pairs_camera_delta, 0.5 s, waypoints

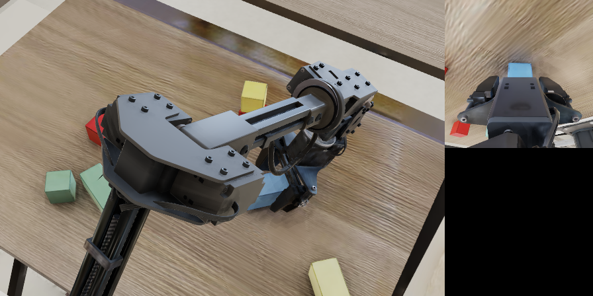R 62 42 658, -42 62 66, 27 78 -56, 51. Camera 585, 0 -58 -81

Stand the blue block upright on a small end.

position x=+0 y=+3 z=+1 rotation rx=-0.2 ry=+0.4 rz=-0.9
